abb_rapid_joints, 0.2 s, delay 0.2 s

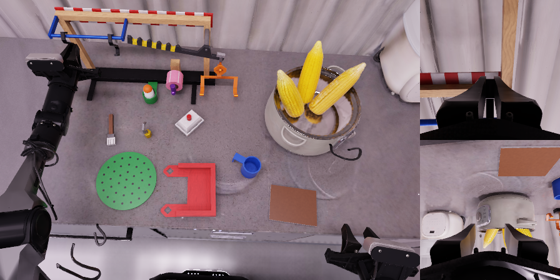R joints -25 31 -35 21 47 -25, 198 -327 172, 81 -10 -57, 12 99 0, 41. L joints 9 122 -95 22 -23 -20, 637 366 208, 100 2 1, -2 100 1, 9. Camera 139 0 772, 40 -1 -91, 3 -100 2
T_ROB_R: MoveAbsJ [-24.5,31.1,-35.0,21.4,47.5,-25.0], vmax, fine, tool0;
T_ROB_R: g_MoveTo 40.9;
T_ROB_L: MoveAbsJ [8.7,122.0,-95.1,22.5,-23.4,-19.8], vmax, fine, tool0;
T_ROB_L: g_MoveTo 8.9;

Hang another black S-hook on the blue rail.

T_ROB_R: MoveAbsJ [-23.1,32.0,-35.4,20.1,47.1,-23.0], vmax, fine, tool0;
T_ROB_R: g_MoveTo 41.8;
T_ROB_L: MoveAbsJ [8.7,122.5,-95.1,22.0,-23.9,-19.3], vmax, fine, tool0;
T_ROB_L: g_MoveTo 0.0;
